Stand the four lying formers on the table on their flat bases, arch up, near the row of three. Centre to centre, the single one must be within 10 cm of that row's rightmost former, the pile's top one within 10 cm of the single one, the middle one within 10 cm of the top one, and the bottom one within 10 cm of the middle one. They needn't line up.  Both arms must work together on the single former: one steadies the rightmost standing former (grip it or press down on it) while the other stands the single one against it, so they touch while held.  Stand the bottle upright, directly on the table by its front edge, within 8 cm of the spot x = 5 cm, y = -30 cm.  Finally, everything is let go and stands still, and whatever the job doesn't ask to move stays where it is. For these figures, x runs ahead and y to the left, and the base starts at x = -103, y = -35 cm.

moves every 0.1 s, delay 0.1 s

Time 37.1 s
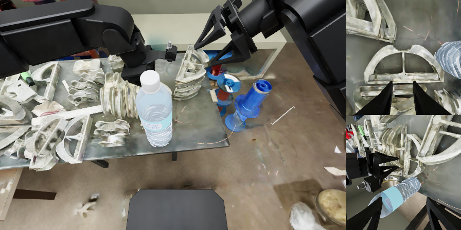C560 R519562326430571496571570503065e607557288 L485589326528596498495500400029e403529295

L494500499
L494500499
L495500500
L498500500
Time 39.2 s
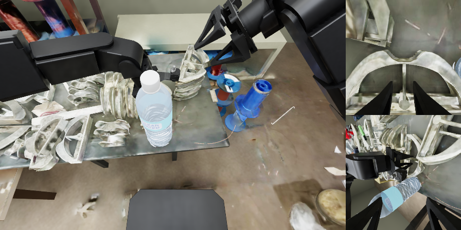C560 R519562326430571496571570503065e607557288 L488607326528596500497500400029e407539296

L508511498
L508509498
L507507498
L506505499
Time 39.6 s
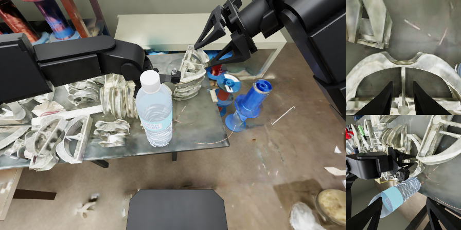C560 R519562326430571496571570503065e607557288 L488608326528596499497500400029e407540296

L506505499
L506505499
L505504498
L502502499
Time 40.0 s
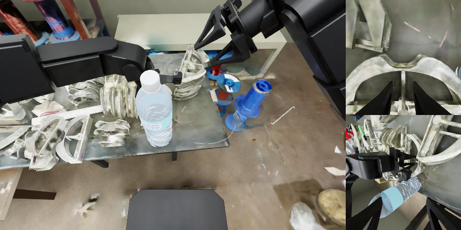C560 R519562326430571496571570503065e607557288 L490609325528596499496500400029e408540296

hold
hold
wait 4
L500500500500499500470
L500500500500499500470
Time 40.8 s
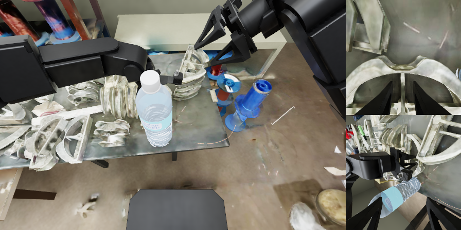C560 R519562326430571496571570503065e607557288 L490610325528596499497500400023e409541296

L500500499500500500483
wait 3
L498494499500500499496
L495487500500500498496
L493473501500500494496
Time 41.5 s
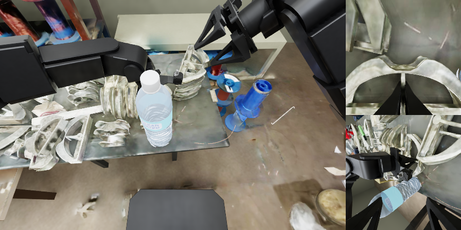C560 R519562326430571496571570503065e607557288 L490610325528596499497499400005e407540296

Re509486501 L492462501500500490496
Re511483501 L492460506502499491496
R507500503502501497500 L495456511503498489496
R503499503 L499454509503498485496
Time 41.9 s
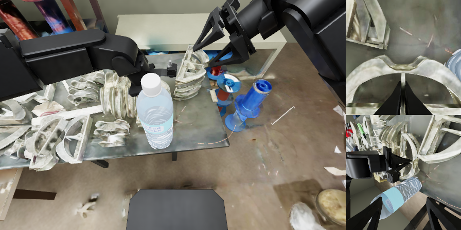C560 R519563326430571495571570504065e608554289 L488601324538593496497497400005e403538293

L498463508503498489496
L497467511503498488496
Re507488500 L503467512502498483496
Re508486500 L501468516502496481496e487505487
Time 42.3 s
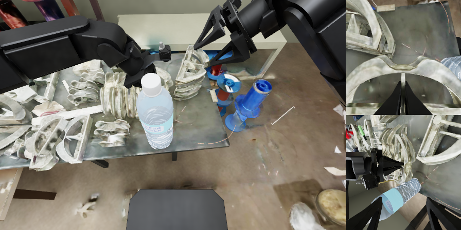C560 R519562326429570496570571504065e609553289 L491590325554584497496498400005e399536291

R504500502 L499473516501495482496e488509487
R498500500 L498478516500494482496
R494501499 L498476516501495482496
R481501498 L497475517502495482496
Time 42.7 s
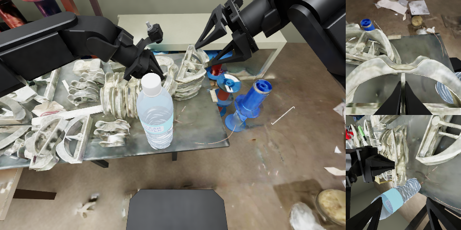C560 R520562327430571497571570504065e609551290 L495580328577564498499498400005e397540287

R469501498 L497476517502495484496
R456501495 L495482513501496489496
R458502496 L495487510501497493496
R469503496 L495489508501497495496
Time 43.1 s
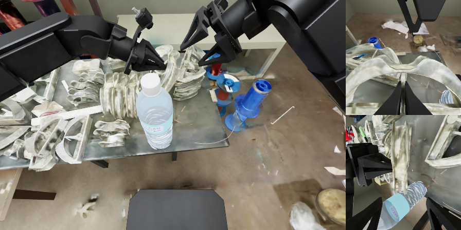C560 R508563326430571497571570503065e602553294 L496575332586550501502498400005e396542285

R476507497 L495490507501498497496
R481510499 L495492505
R482513497 L495492506
R485511495 L496492505
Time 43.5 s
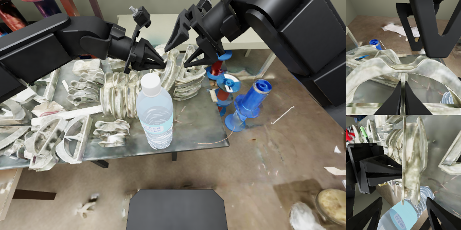C560 R501565327430571498571570504065e596555297 L496575332587549501503498400005e396543285

R488512495 L496491505
R489512495 L496494503
R489512495 L496495503
R490511495 L497496502
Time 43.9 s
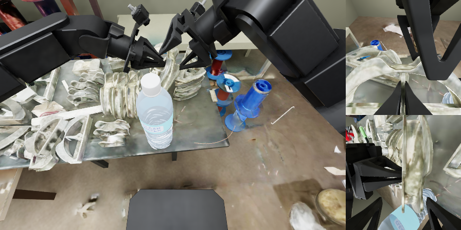C560 R498567327430571498571570504065e593556297 L495574333587549503504499400005e395543285

R490512494 L499496501
R492510494 L500496501
R492509494 L500497501
R492508495 L500498501
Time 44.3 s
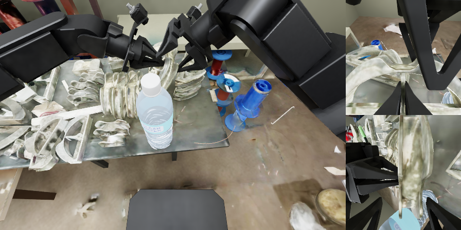C560 R497569327430571498571570504065e592557297 L495573333588548503504499400005e395543285

R493508495
R494507495
R495506495498499500460
R495506495498499500460
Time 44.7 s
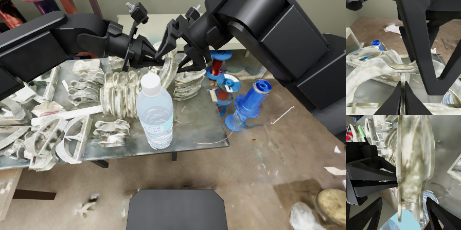C560 R496569327430571498571570504059e591557297 L495573333588548503504499400005e395542285

R495505495499499500460
R494503494500498501469 L502501499
R494502494500498501472 L502502498
R495502493499498501471 L502502498
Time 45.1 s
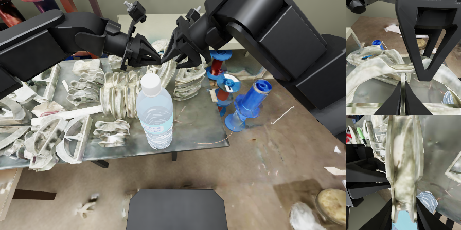C560 R496570328430572499572570503030e591558297 L494573334587548503504499400005e395542284

R496502493499498501471 L502502499
R496501495 L502501499
R497501495
R497500495
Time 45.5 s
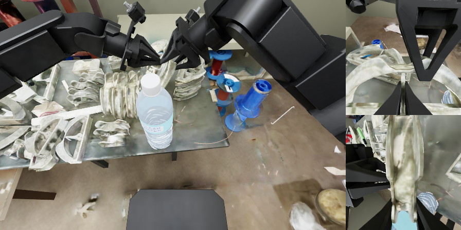C560 R496571328430572499572570503030e591558297 L493573334587549503504499400005e395542284

R497501495
R497501495
R497501495
R497500495
R497501495
R497500495
R497500495
R497501495
R497500495
R497500495
R497500495 L501501500500500500514
R497501495 L501501500500500500514
R497501495 L501501500500500500512
R499497499 L501501499
R499496500
